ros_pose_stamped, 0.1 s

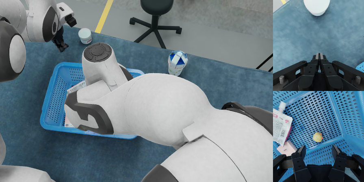R 325 114 127, -8 3 -100, -30 -95 0, 57. L 556 375 70, 0 1 -100, -55 -84 -1, 1. Camera 18 -76 1033, 40 10 -91, 24 -97 0
right_pose: {position: {x: 0.3254, y: 0.1137, z: 0.1272}, orientation: {x: -0.987, y: 0.153, z: 0.043, w: 0.007}}
right_gripper: {position: 0.0571}
left_pose: {position: {x: 0.5556, y: 0.3753, z: 0.0703}, orientation: {x: -0.958, y: 0.285, z: 0.001, w: 0.006}}
left_gripper: {position: 0.0013}

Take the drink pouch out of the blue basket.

right_pose: {position: {x: 0.3270, y: 0.1165, z: 0.1224}, orientation: {x: -0.988, y: 0.149, z: 0.041, w: 0.006}}
left_pose: {position: {x: 0.5556, y: 0.3753, z: 0.0702}, orientation: {x: -0.958, y: 0.287, z: 0.001, w: 0.006}}
left_gripper: {position: 0.0000}
